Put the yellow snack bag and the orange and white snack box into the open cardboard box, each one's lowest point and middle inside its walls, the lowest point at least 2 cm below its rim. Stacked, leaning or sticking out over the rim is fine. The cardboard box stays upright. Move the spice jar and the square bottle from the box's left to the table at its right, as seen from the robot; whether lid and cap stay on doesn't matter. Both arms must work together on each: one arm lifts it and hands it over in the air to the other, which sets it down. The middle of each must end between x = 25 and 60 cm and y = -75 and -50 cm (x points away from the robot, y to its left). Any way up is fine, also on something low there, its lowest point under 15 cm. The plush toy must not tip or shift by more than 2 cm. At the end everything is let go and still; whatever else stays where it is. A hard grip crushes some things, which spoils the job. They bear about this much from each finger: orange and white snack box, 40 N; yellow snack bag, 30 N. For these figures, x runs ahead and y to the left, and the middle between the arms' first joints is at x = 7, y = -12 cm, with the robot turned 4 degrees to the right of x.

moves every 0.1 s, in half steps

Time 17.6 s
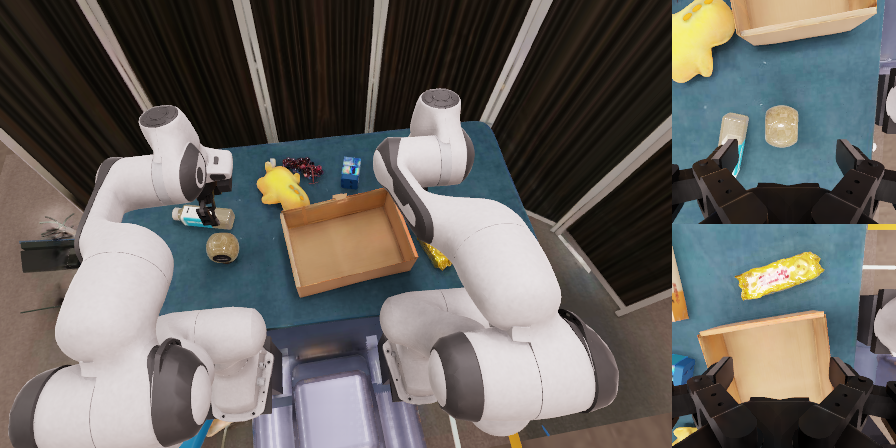C563 R550715378501600497508497400085e558628262 L423713371503600500510500401085e434628253

R508516503498512498491
R515532506497524494491
R531560510495546489494
R542586516492560485500
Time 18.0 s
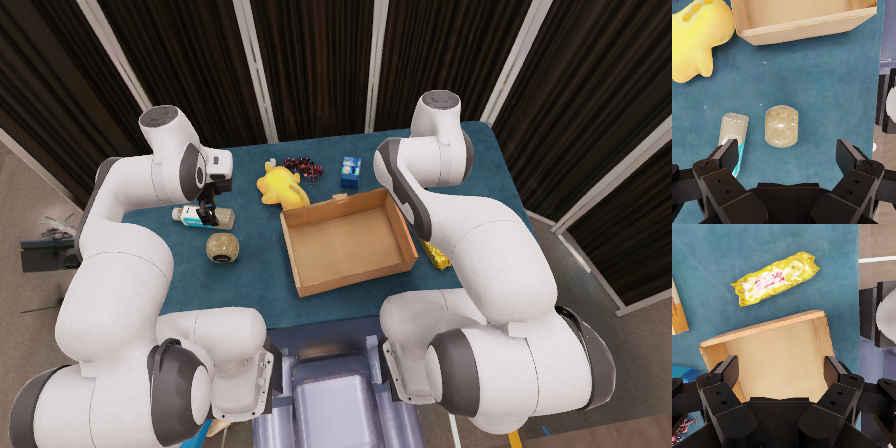C563 R552717379502600496495496400076e557627265 L423713371503600500510500401085e434628253

R550606519490570481500
R556614519489574478500
R556616521489574478500
R556616521489576478500
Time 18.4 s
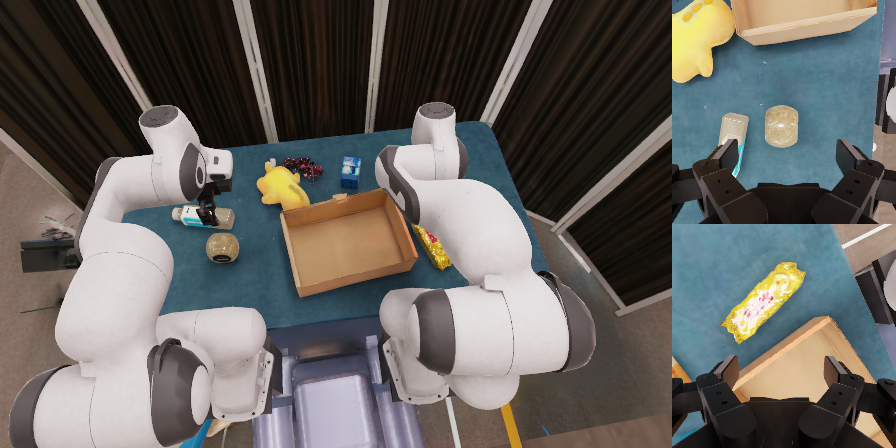C563 R559732381508599490458494409076e552623276 L423713371503600500510500401085e434628253

R555614523489576478500
R555614523487576478500
R553614523486576480500
R553614527488576480500
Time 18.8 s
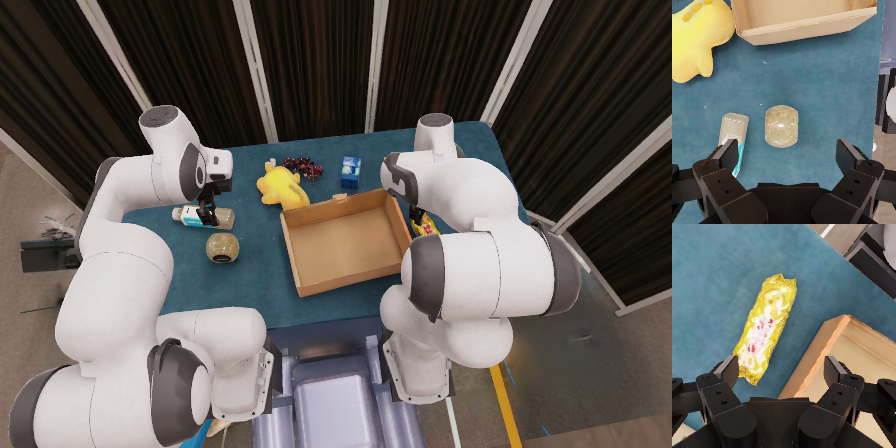C563 R567747382511598481426495433076e552621294 L423713371503600500510500401085e434628253

R549626523490570483500
R548636518490564483500
R537632507491546489500
R526622499493530493500
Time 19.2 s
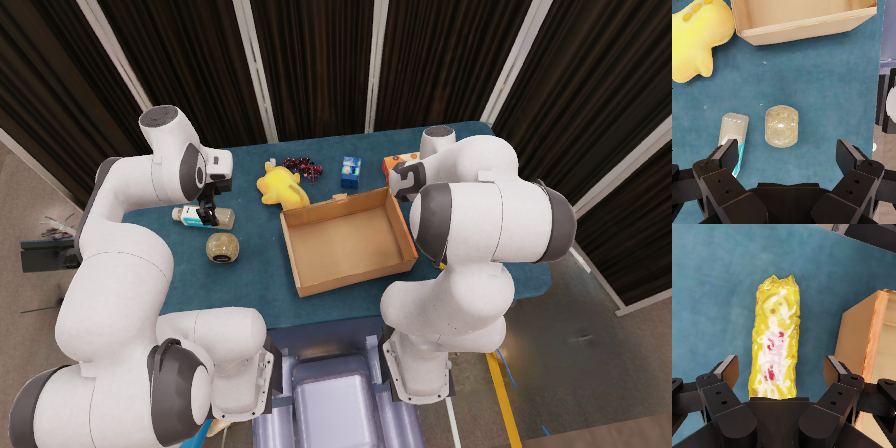C563 R573761383512596475410499456076e556621311 L423713371503600500510500401085e434628253

R516584500495516495500
R510550503497508496500
R509524509
R509510511
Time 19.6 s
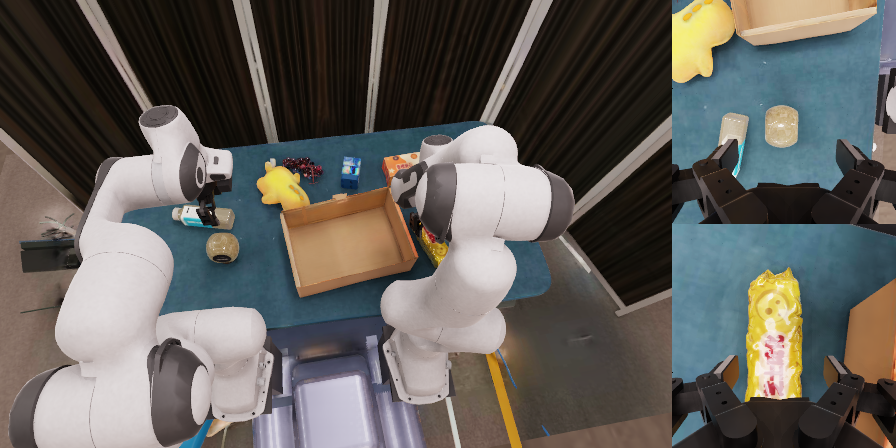C563 R574771382511595471408499462076e559623321 L423713371503600500510500401085e434628253

R507508509
R507508505
R508510503
R508510503
R508510503
R506510503
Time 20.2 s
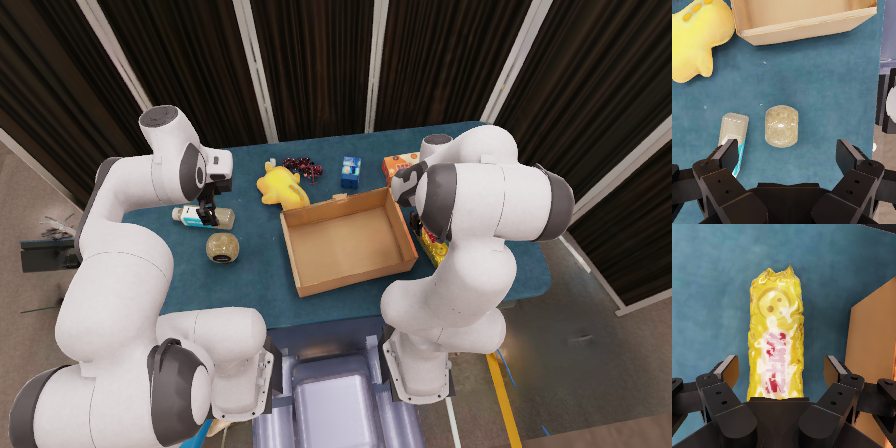C563 R574771383511595472408499462076e559623321 L423713371503600500510500401085e434628253

R506510503
R506510503
R506510503
R504510503
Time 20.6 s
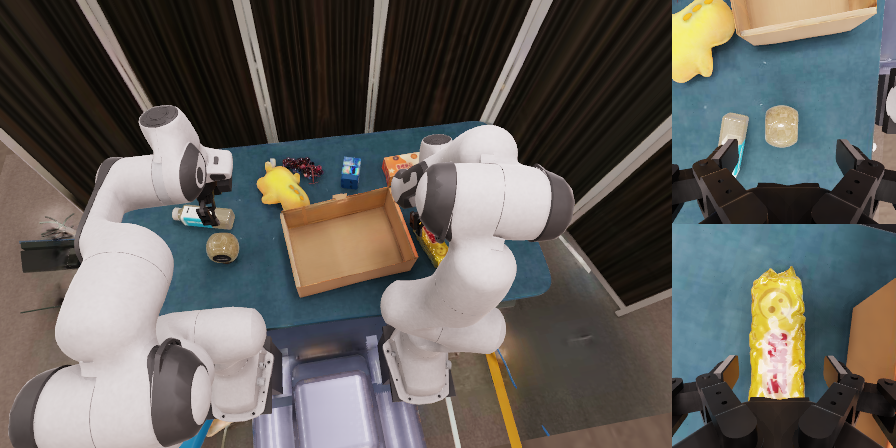C563 R574771383512595472408500462076e559623321 L423713371503600500510500401085e434628253

R504508503
R504506503
R504504503
R504504503
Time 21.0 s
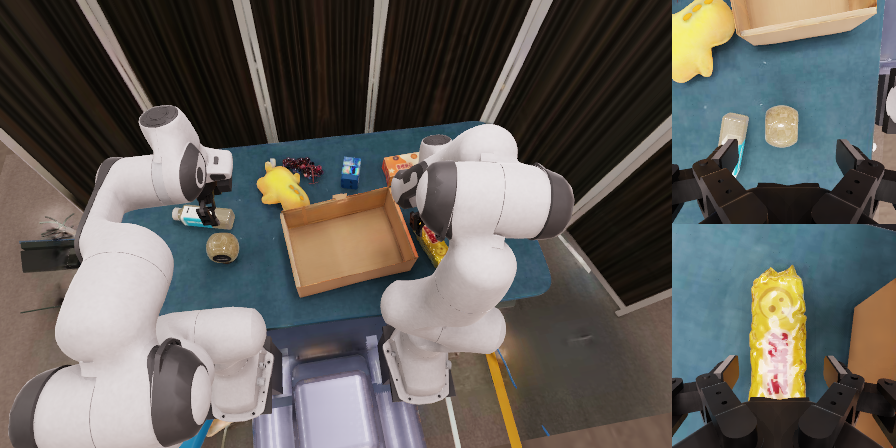C563 R574772383512595471407500462076e560624322 L423713371503600500510500401085e434628253

R502502502
R502502500
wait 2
R507526495
R510550489502498500500
R511566481
R509576475
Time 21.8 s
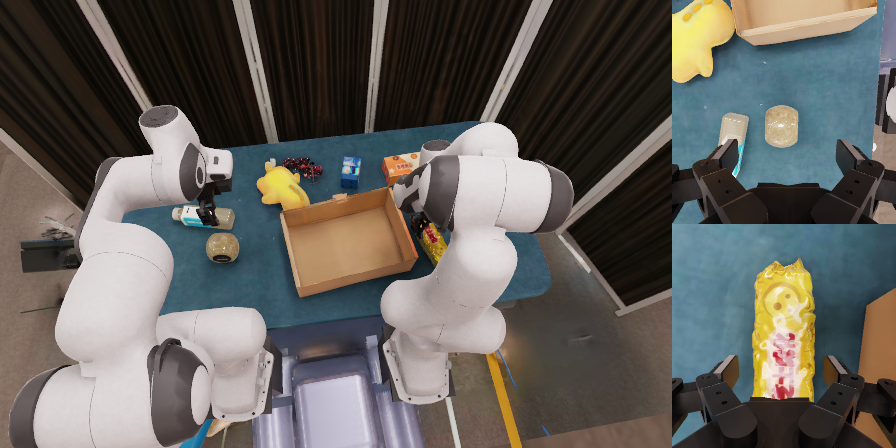C563 R576777383513595473408501461076e561625326 L423713371503600500510500401085e434628253

R505558476498500502481
R500536484498500502481
R499516492500500502484
R498502498502500500493
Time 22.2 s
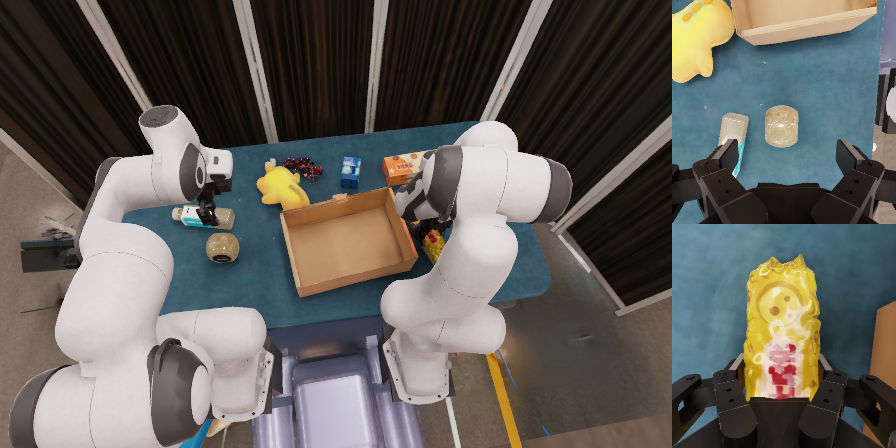C563 R577783380512595471408500461057e564627331 L423713371503600500510500401085e434628253

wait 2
R500478498
R500456498
R500426498
R499396496
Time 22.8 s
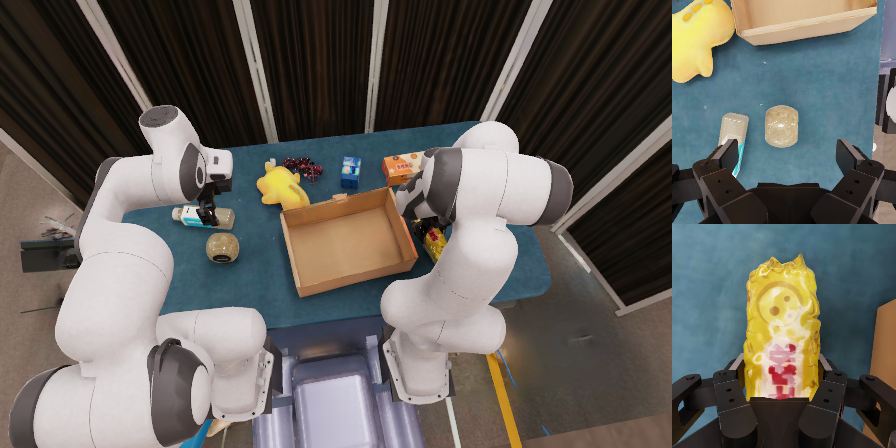C563 R577782381512595472408501461057e563627330 L423713371503600500510500401085e434628253

R493358491
R487330488
R452326484499480504500
R418334481499464504500
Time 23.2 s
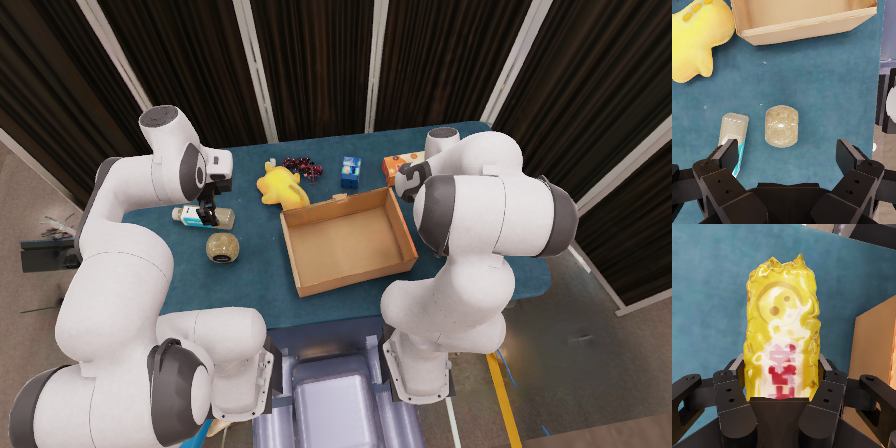C563 R577760383515595473409502459057e557621312 L423713371503600500510500401085e434628253

R370380475499444504500
R343422469497432504500
R329458463497424506500
R330478457495422505500
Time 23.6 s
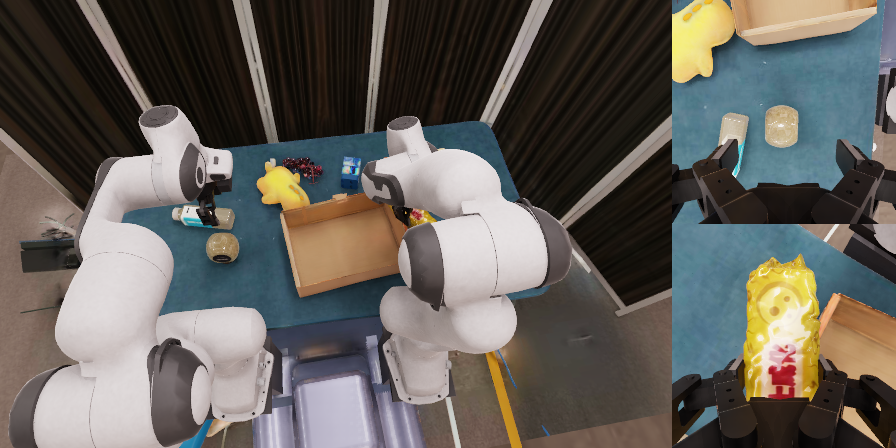C563 R555749383523595480427504432057e550620298 L423713371503600500510500401085e434628253

R336484458493422505500
R340486463493422505500
R341484467493422505500
R342484471495422505500
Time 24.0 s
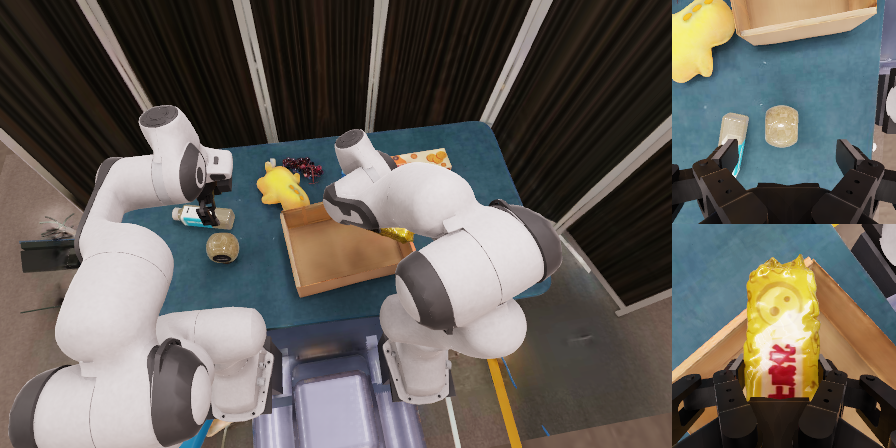C563 R531748379530595489459503409057e548621294 L423713371503600500510500401085e434628253

R344492477495424505500
R347504482495426505500
R387534485494444503500
R426558492492462503500
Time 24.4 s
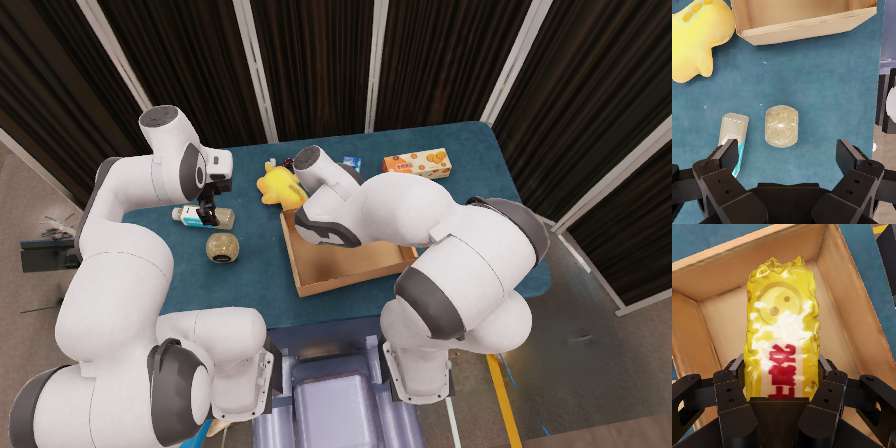C563 R510749376531595501491504400057e546621295 L423713371503600500510500401085e434628253

R466552498492478501500
R488536500492488501500
R496516503494494499500
R497502504
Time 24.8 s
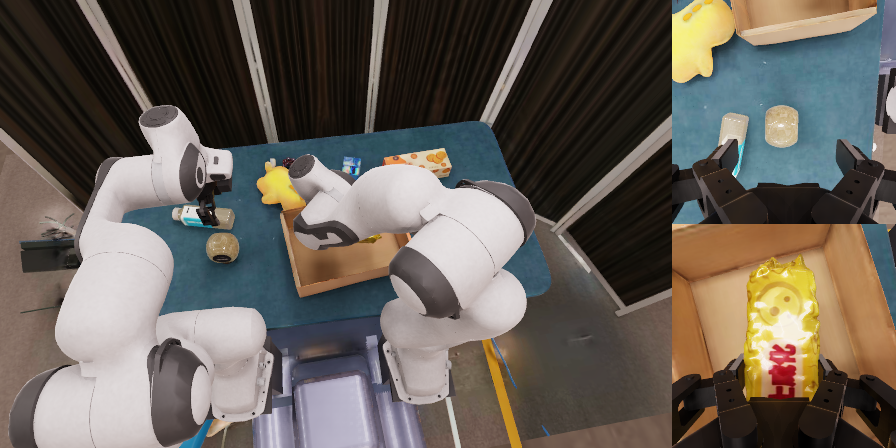C563 R507755376530595500497501400057e544621301 L423713371503600500510500401085e434628253

R497496506
R497494504
R500494502
R500496500
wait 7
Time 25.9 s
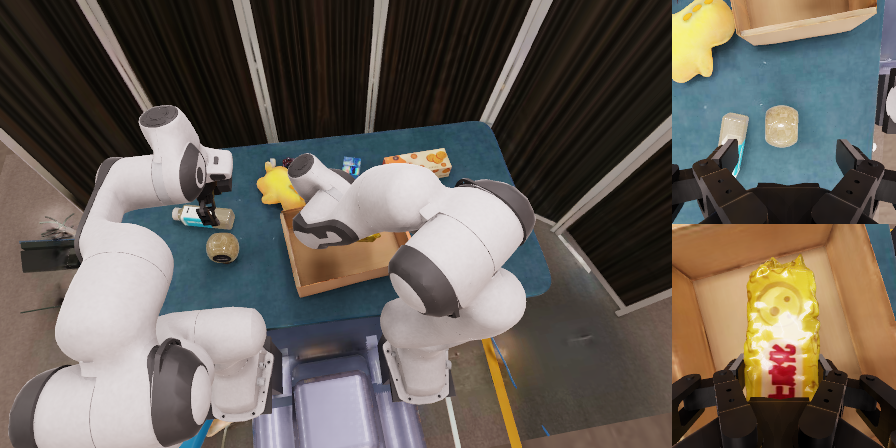C563 R506755376530595500498501400057e544621302 L423713371503600500510500401085e434628253

hold
hold
hold
hold
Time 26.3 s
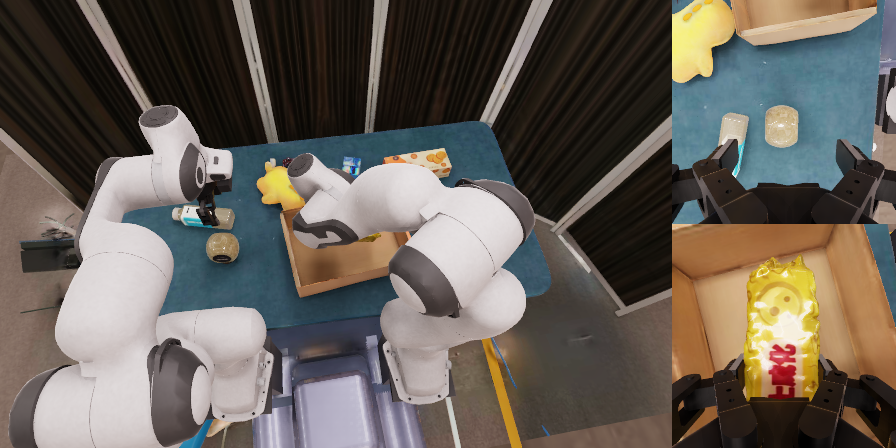C563 R507755376531595500499500400057e544621302 L423713371503600500510500401085e434628253

hold
hold
R500530500
R500562500
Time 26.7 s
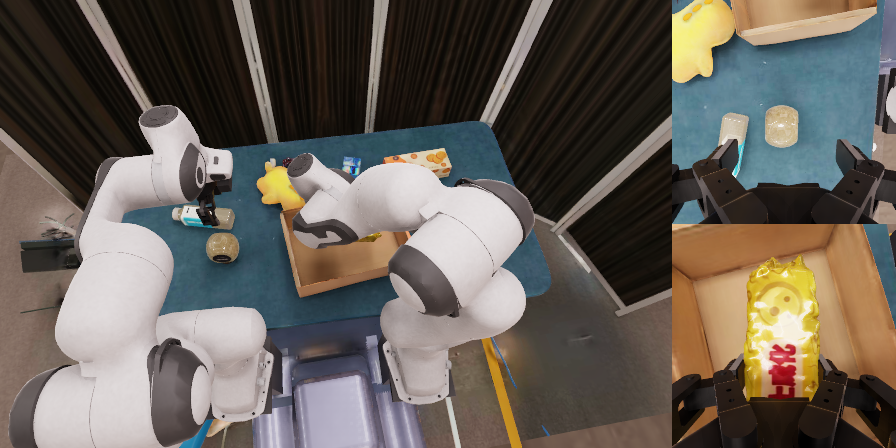C563 R507755376531595500499500400057e544621304 L423713371503600500510500401085e434628253

R498602500
R494634499
R493632495499506506500
R491620491499506506500
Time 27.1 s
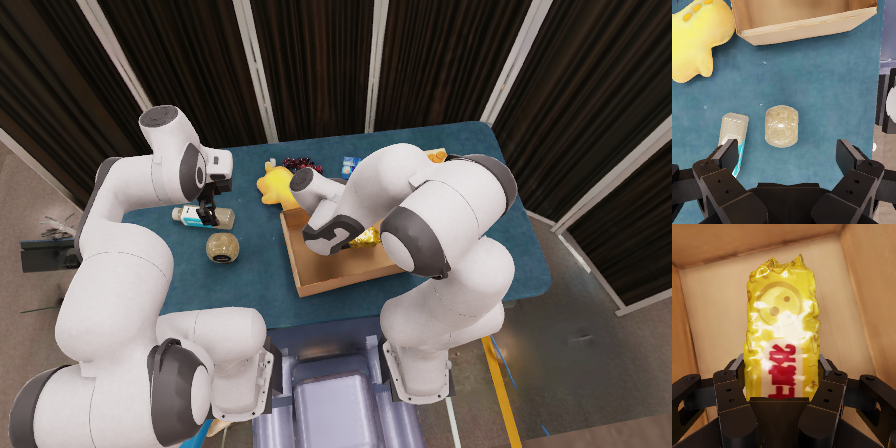C563 R508770377533594500501500400057e543624318 L423713371503600500510500401085e434628253

R489594492499506506500
R488574498501506506500
R486546502503506506500
R487528504503506504500
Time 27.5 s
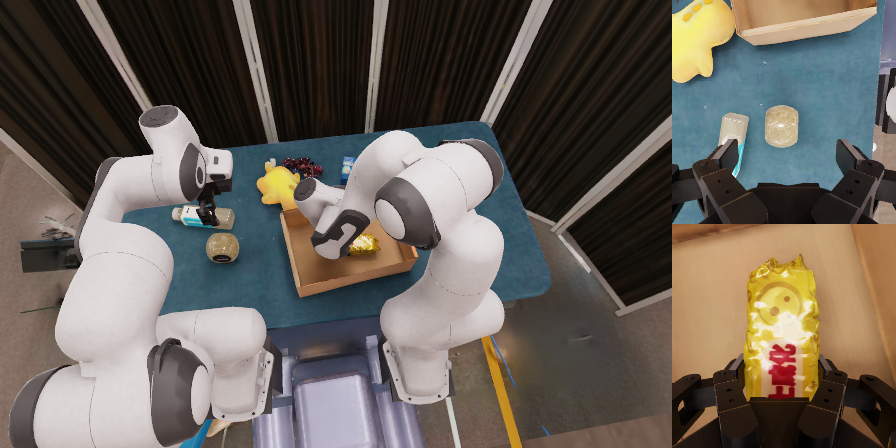C563 R508780376532595499500498400057e542628329 L423713371503600500510500401085e434628253

R488514502503506504528
R490510503505504505528
R492508501506504503525
R492508497504504503517
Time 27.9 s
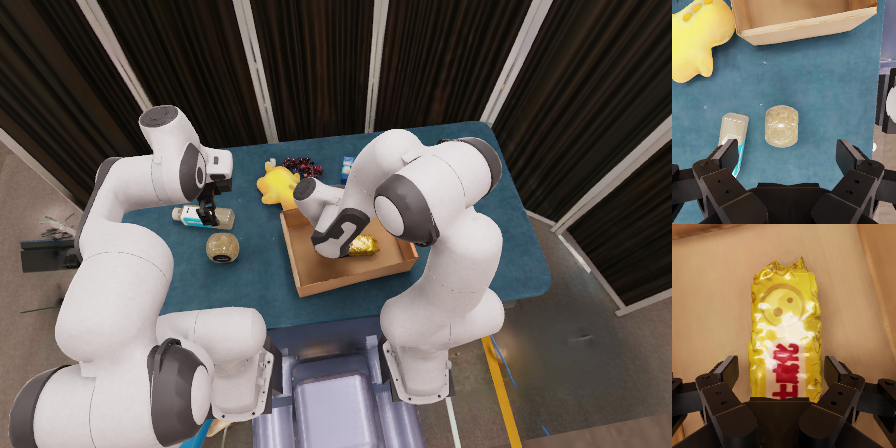C563 R508781377532595499500499400080e542628331 L423713371503600500510500401085e434628253

R493488495504504503509
R493466495504504503500
R495440493504504503500
R497416492
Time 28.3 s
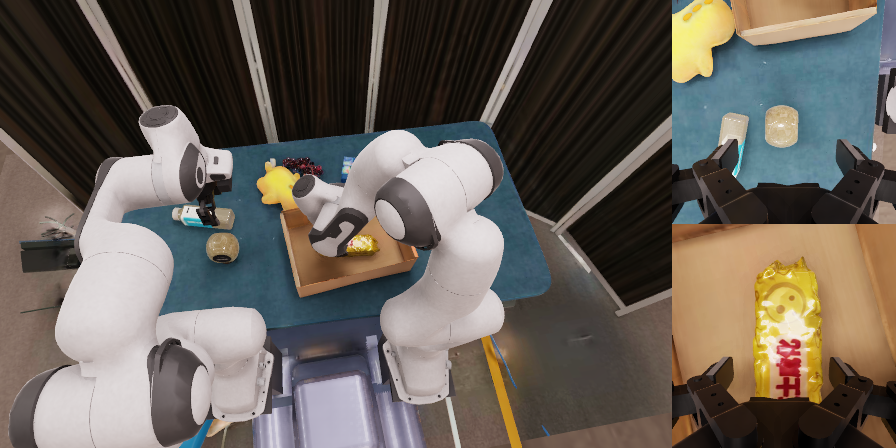C563 R506778377531595499499499400085e542627327 L423713371503600500510500401085e434628253

R508378497
R520348503506500503500
R555362540511496508500
R585384572515494512500
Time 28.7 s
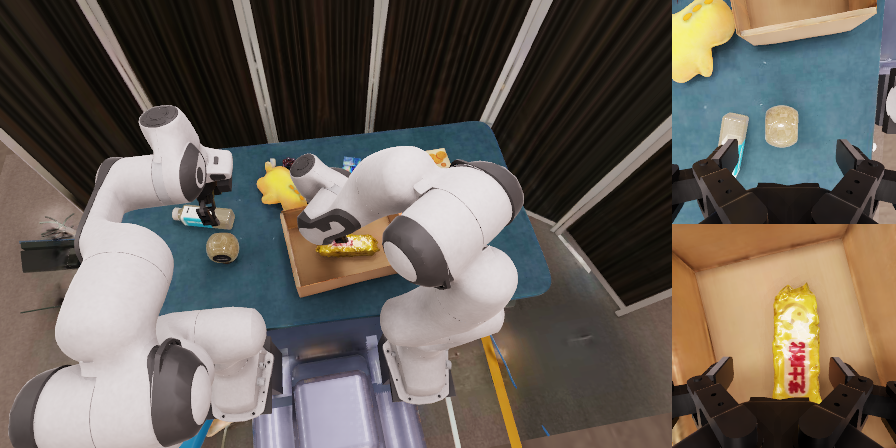C563 R508759383530596501501501400085e544622311 L423713371503600500510500401085e434628253

R616434596516492516500
R631476606515492520500
R630504614515490524500
R624516617517488522500
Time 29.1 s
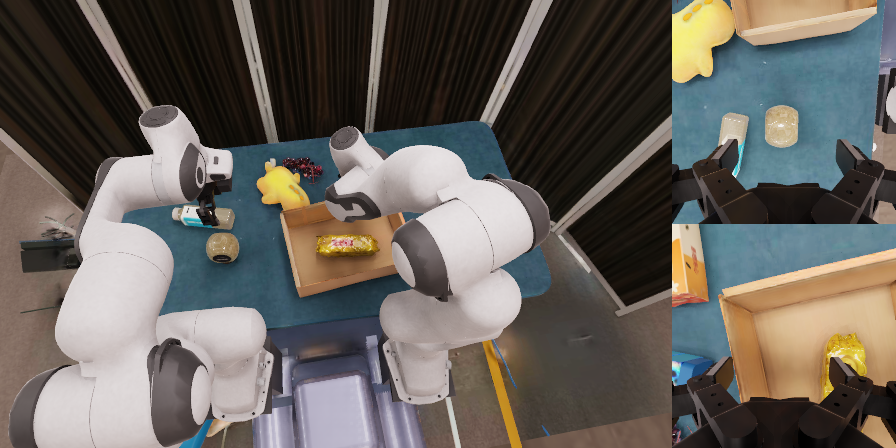C563 R527751401521597510505509401085e548621307 L423713371503600500510500401085e434628253

R617520622517486522500
R610522628519484521500
R605520635519484521500
R604518641517486520500
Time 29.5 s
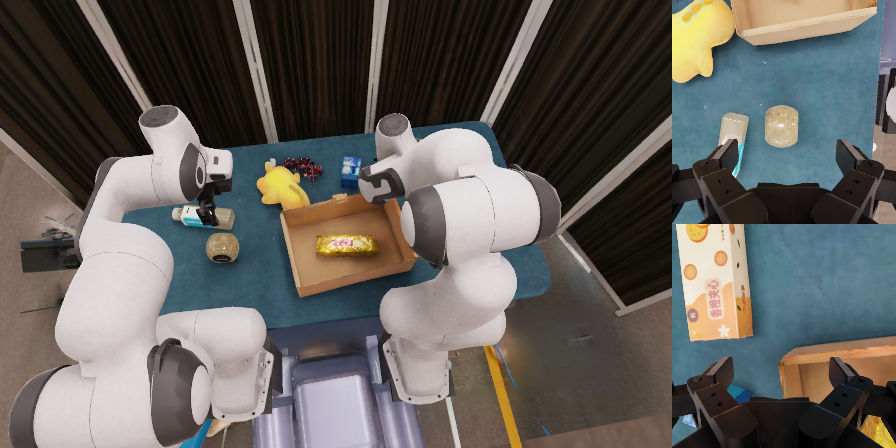C563 R547752419511597519511518402085e553622316 L423713371503600500510500401085e434628253

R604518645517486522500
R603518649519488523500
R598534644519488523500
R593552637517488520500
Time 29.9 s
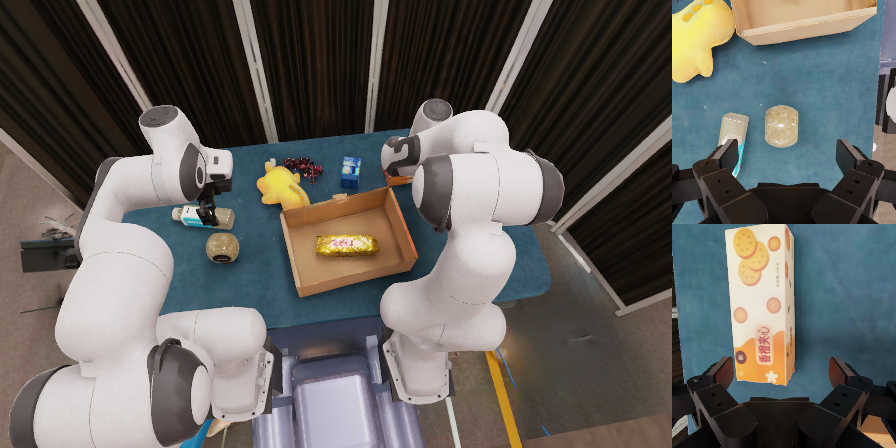C563 R564754438500596527515527405085e560627329 L423713371503600500510500401085e434628253

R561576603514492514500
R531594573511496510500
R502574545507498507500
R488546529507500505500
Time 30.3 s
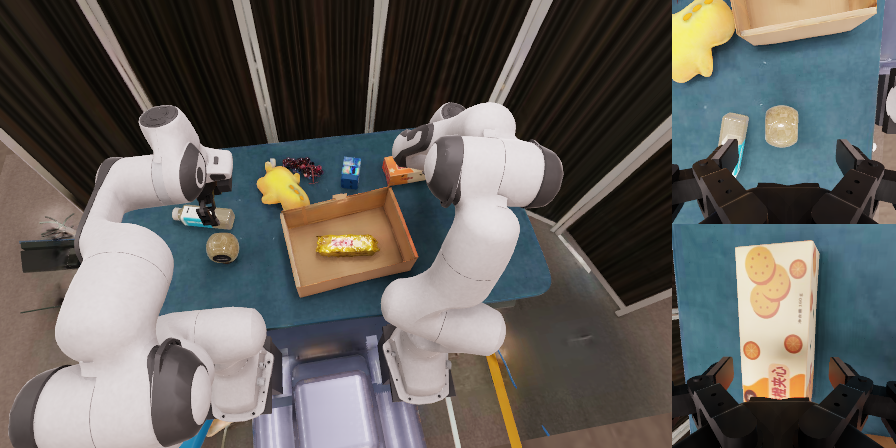C563 R572766447495596529517529406085e567634342 L423713371503600500510500401085e434628253

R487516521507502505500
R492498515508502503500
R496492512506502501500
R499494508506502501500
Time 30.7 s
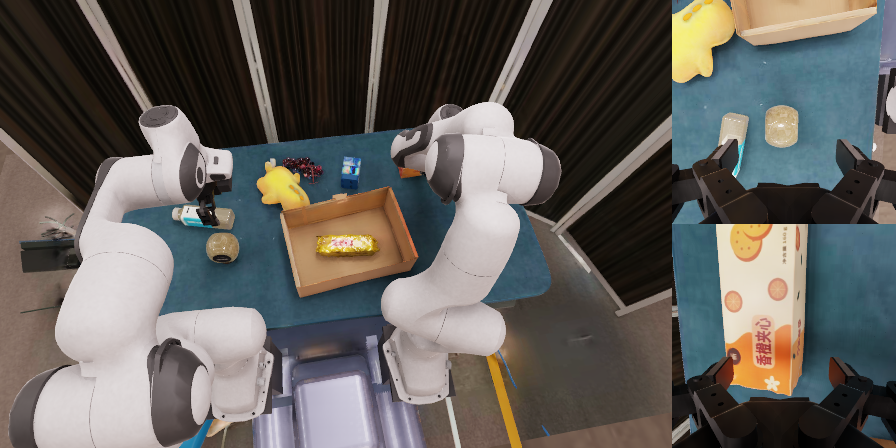C563 R571767449494595530517530406085e567635344 L423713371503600500510500401085e434628253

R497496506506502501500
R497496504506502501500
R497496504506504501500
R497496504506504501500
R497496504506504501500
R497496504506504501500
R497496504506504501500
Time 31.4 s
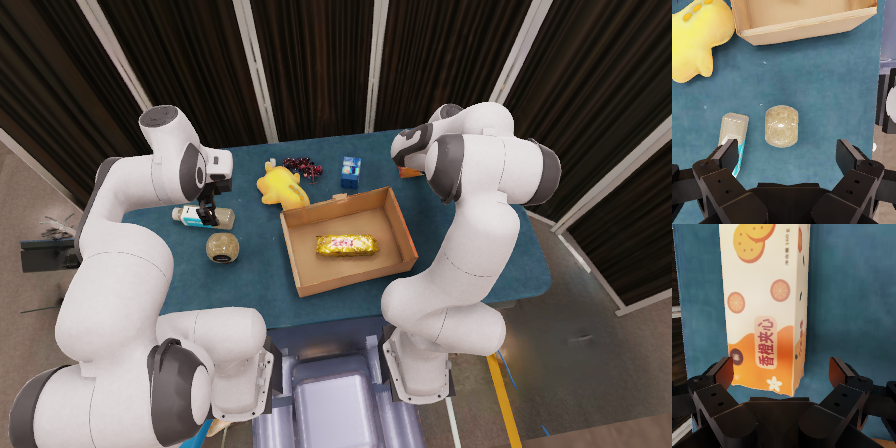C563 R571766450494595531517531407085e567635344 L423713371503600500510500401085e434628253

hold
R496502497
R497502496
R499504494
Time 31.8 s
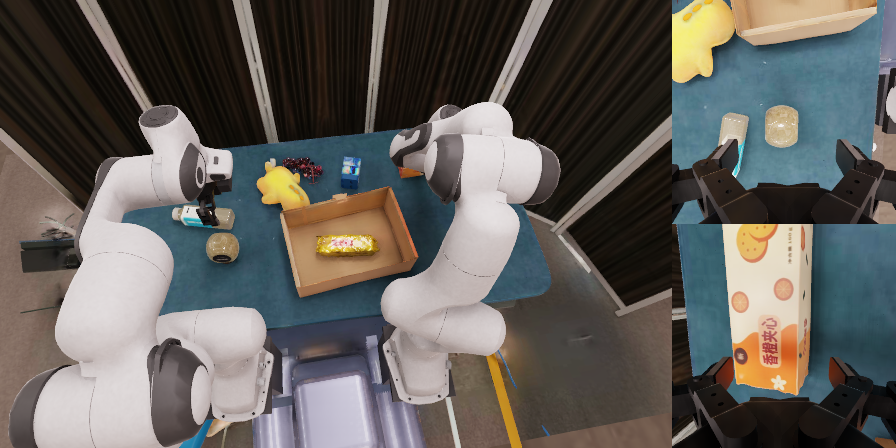C563 R570766450494594532516533407085e567635344 L423713371503600500510500401085e434628253

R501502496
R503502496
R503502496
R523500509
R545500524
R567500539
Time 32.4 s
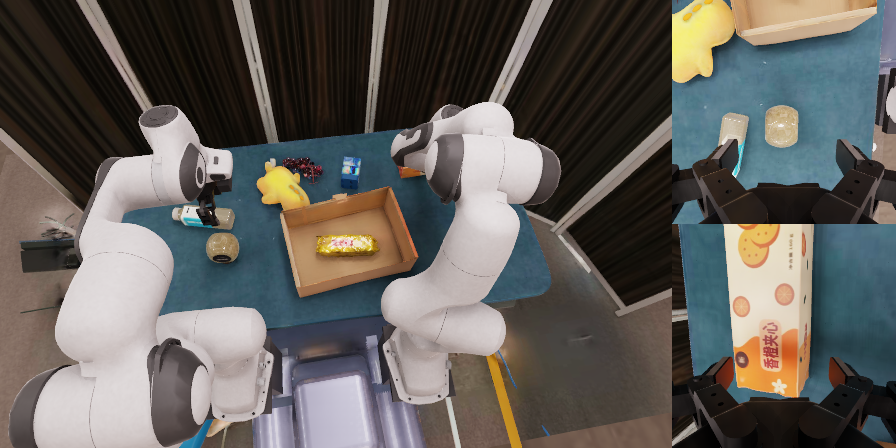C563 R573766451494594533516534407085e568636345 L423713371503600500510500401085e434628253

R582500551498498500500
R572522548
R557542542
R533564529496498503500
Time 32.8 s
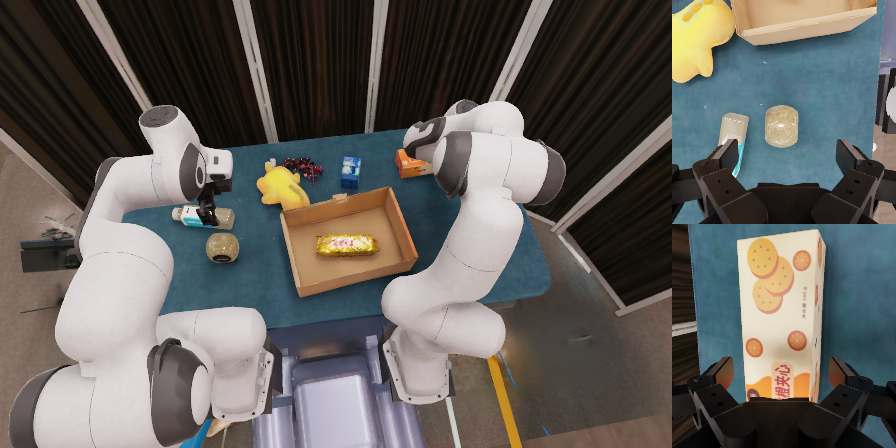C563 R583767456495594534516534407085e572639348 L423713371503600500510500401085e434628253

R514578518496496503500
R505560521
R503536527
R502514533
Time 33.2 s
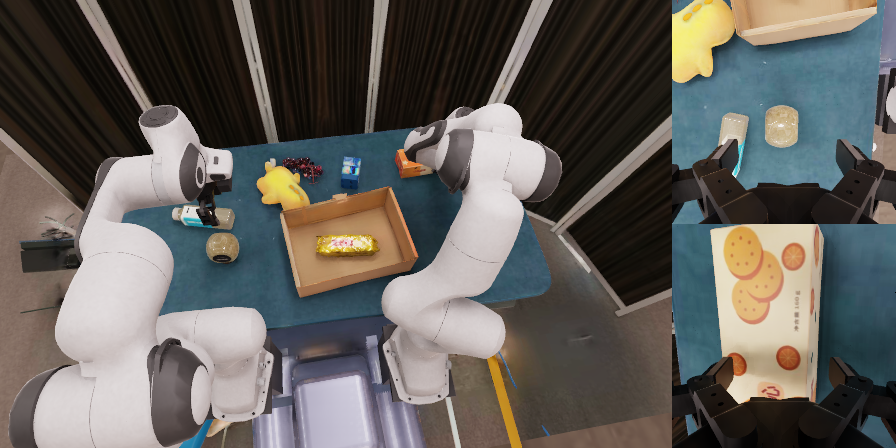C563 R583776457493595531516532407085e575644353 L423713371503600500510500401085e434628253

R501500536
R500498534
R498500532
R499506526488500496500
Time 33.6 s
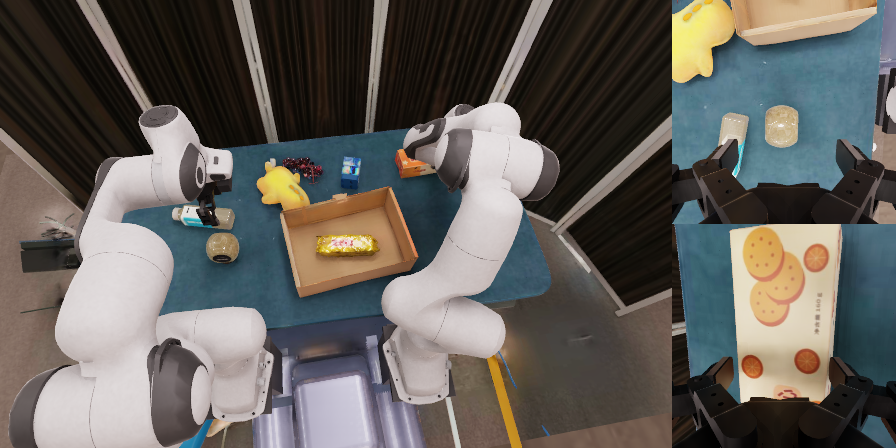C563 R583776461493594533517533407085e574646355 L423713371503600500510500401085e434628253

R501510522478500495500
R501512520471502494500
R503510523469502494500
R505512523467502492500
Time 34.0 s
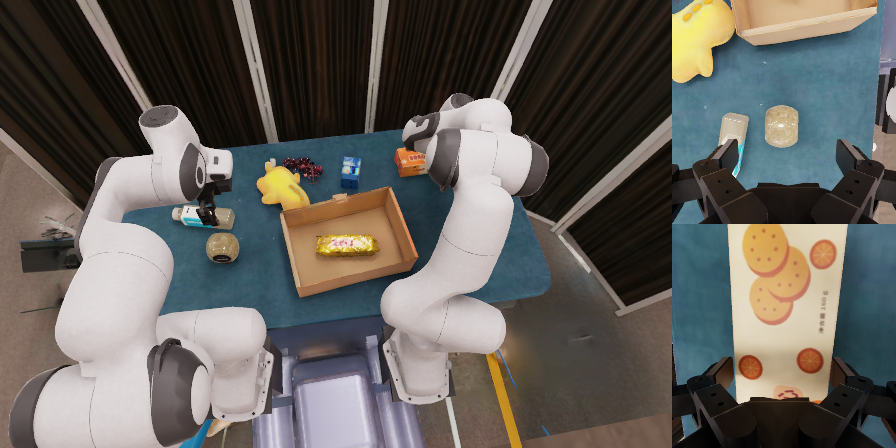C563 R582777462494598521518522404085e571648357 L423713371503600500510500401085e434628253

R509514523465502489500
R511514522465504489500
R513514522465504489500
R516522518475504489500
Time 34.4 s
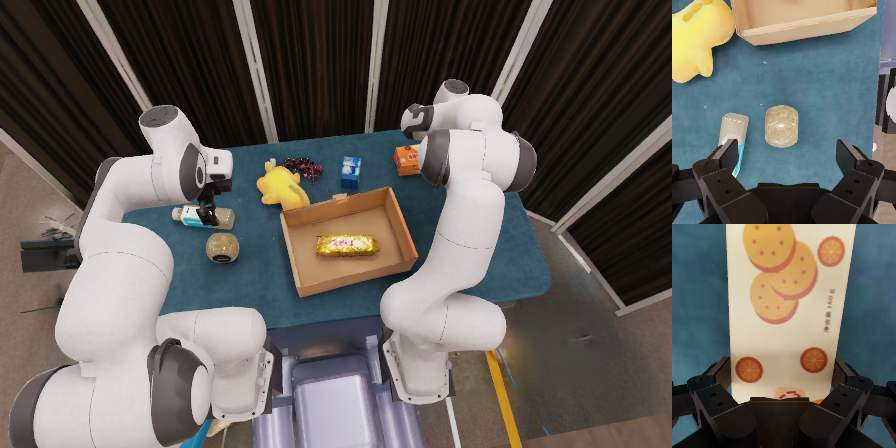C563 R581778463495600505519506402085e569652362 L423713371503600500510500401085e434628253

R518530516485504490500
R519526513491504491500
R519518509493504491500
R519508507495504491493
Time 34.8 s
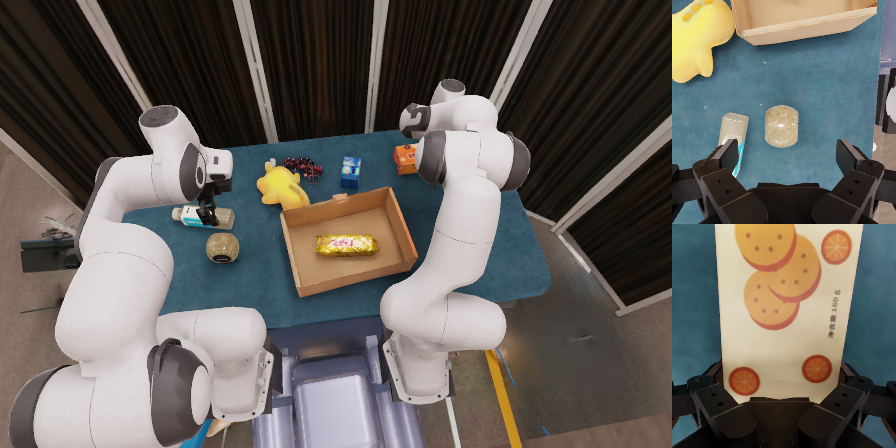C563 R581782464496600502519502402084e568656364 L423713371503600500510500401085e434628253

R519502507495504491493
R517498506495504491495
R517502506497504492500
R518480504497504492500
R518458504497504494500
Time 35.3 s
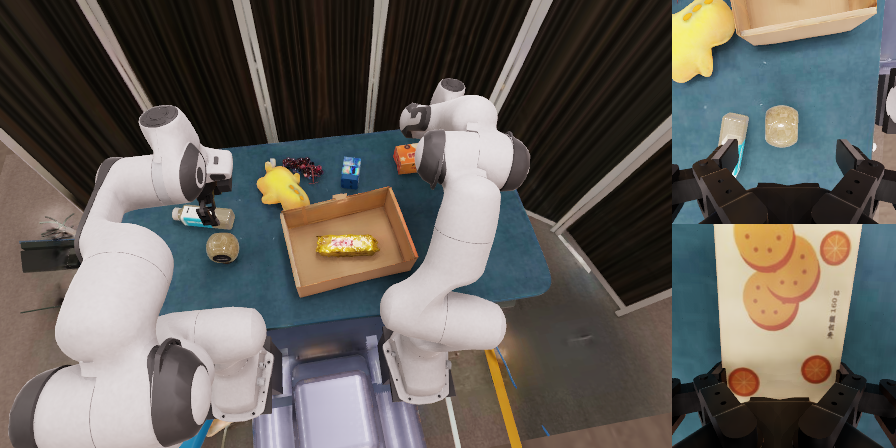C563 R581782465496600502519502402078e568656364 L423713371503600500510500401085e434628253

R518424504495504493500
R516392502495504493500
R511350491495504493500
R506320483495504493500
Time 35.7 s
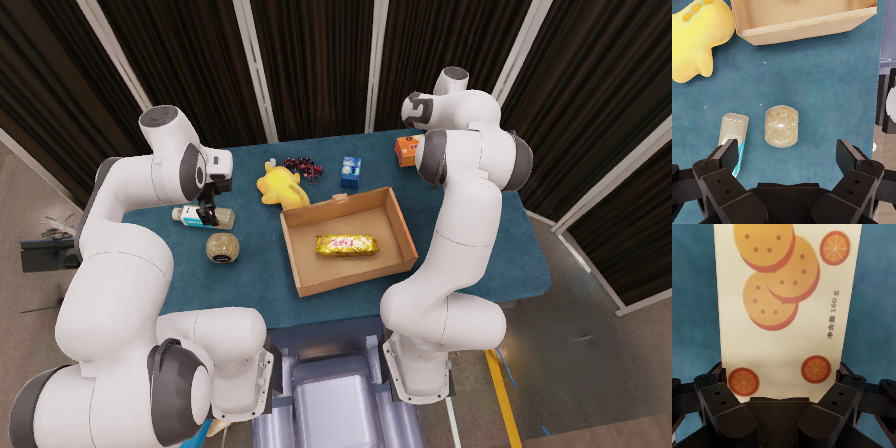C563 R581770466496600502519502402078e567651361 L423713371503600500510500401085e434628253

R475330446495504493500
R445352414495502493500
R414402376495502493500
R395444347495502493500
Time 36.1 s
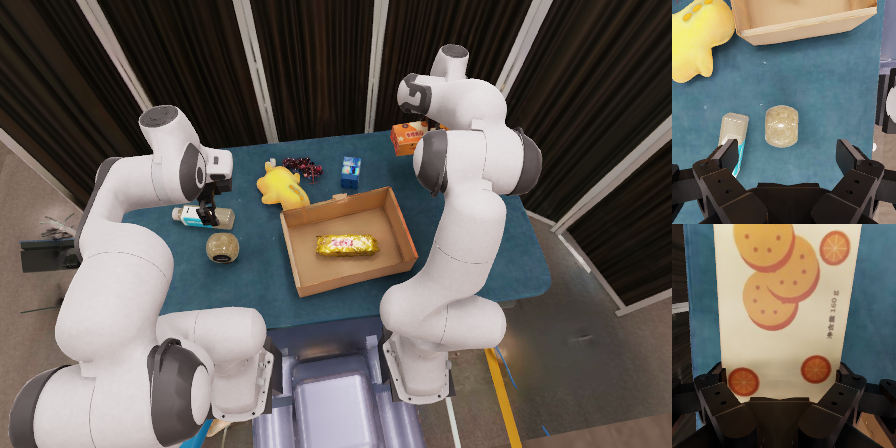C563 R572751460497600502521502402078e563640350 L423713371503600500510500401085e434628253

R389470332495502493500 L480518514501502496500
R391478330497504494500 L462536527499504490500
R397478333499504494500 L429566549500508484500
R400474338501504492500 L404592568499512478500
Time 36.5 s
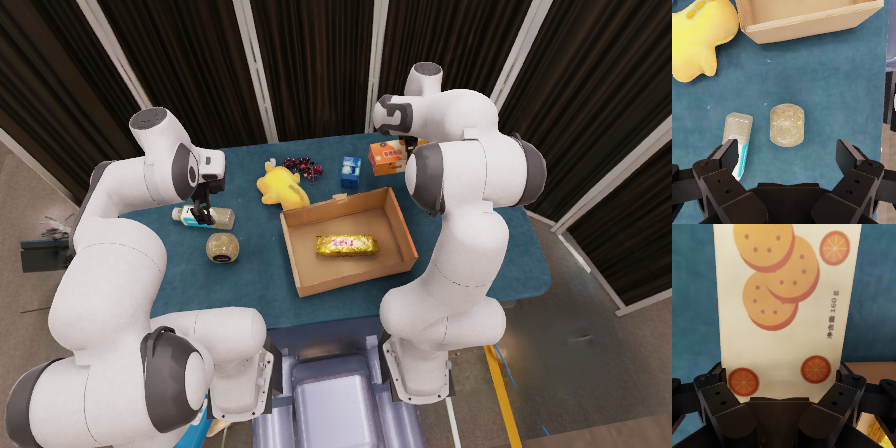C563 R553751439497600498523499403078e557630336 L418717374507600501508501400085e432626258

R400472342503504494500 L391610580497514473500
R400472344505504495500 L387616590496514471500
R397474345505504495500 L387614594495514473500
R399474345505504495500 L388610598495514475500
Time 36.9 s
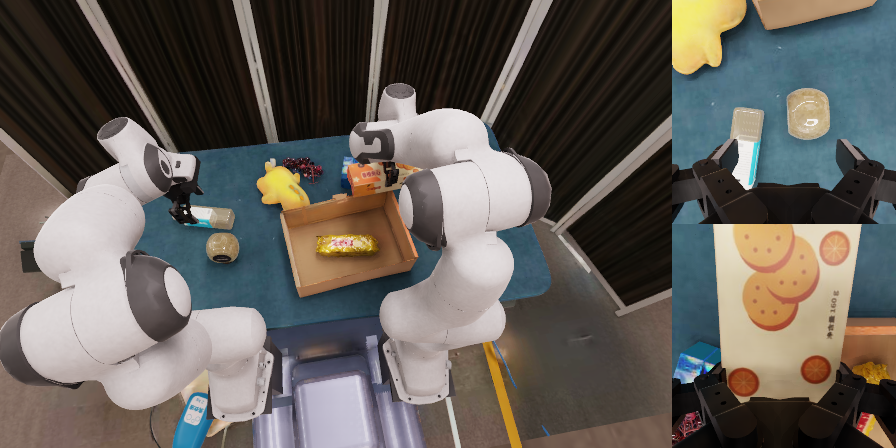C563 R537749421498600498524499403078e553624323 L404730381520598501503500400085e427621276

R399474347504504497500 L392606599497516477500
R401474352504504497500 L396604599497516479500
R402476354504504497500 L396604597499516480500
R404478358504504497500 L397606593497516479500
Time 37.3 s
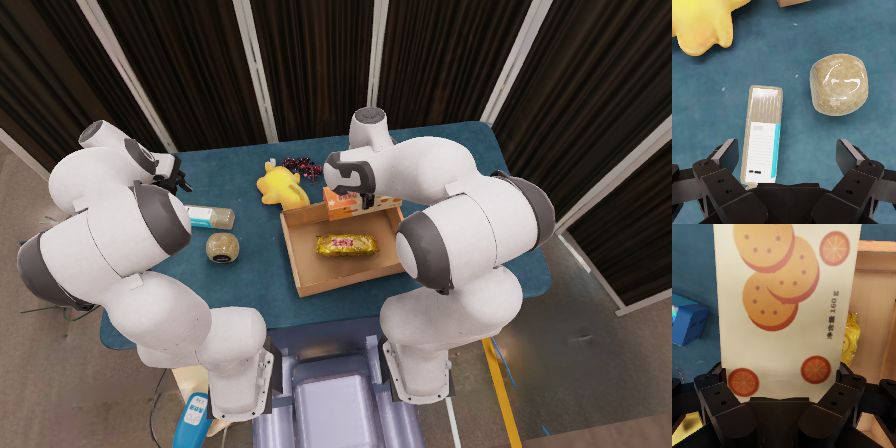C563 R516748398498600497526498403078e549621306 L387746394532595500496501400085e420624307

R405488362506504497500 L410616583497516477500
R409498367506504497500 L424626575497514479500
R440524401506506497500 L458624557496512483500
R470548436504506497500 L491616541496508487500
